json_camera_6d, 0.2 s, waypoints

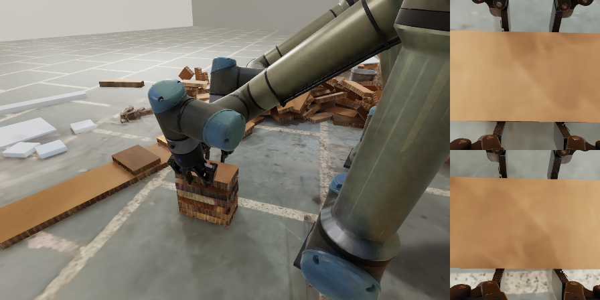R -34 37 795, -12 97 21, -93 -18 31, 50. L -77 93 697, 12 65 75, 93 18 -31, 51. Camera 604, 0 -86 -51
{"right": {"position": [-0.034, 0.037, 0.795], "rotation": [-0.340, 0.163, -0.926, -0.933, -0.179, 0.311], "gripper": 0.050}, "left": {"position": [-0.077, 0.093, 0.697], "rotation": [0.335, -0.737, 0.586, 0.934, 0.179, -0.308], "gripper": 0.051}}

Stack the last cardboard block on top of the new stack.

{"right": {"position": [-0.036, 0.041, 0.792], "rotation": [-0.333, 0.158, -0.929, -0.935, -0.179, 0.305], "gripper": 0.050}, "left": {"position": [-0.076, 0.093, 0.700], "rotation": [0.348, -0.740, 0.576, 0.928, 0.188, -0.320], "gripper": 0.050}}
